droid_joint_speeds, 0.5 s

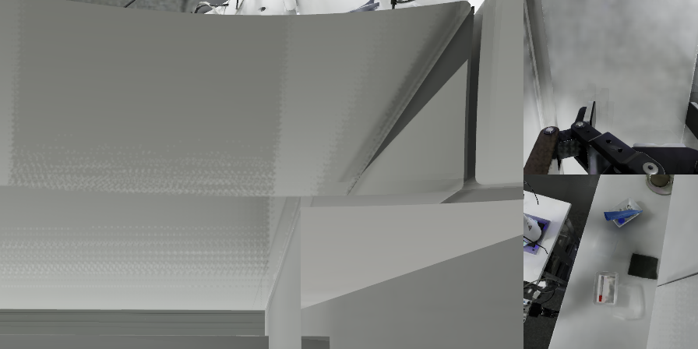R joints -42 39 -25 -129 109 105 -68, 419 383 -102, -6 91 -41, -2 41 91, 87. Camera 251 711 1371, 2 -22 -97, -100 -7 0

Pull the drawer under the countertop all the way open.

[0.03, -0.13, -0.19, -0.12, -0.25, 0.15, 0.04, 0.00]
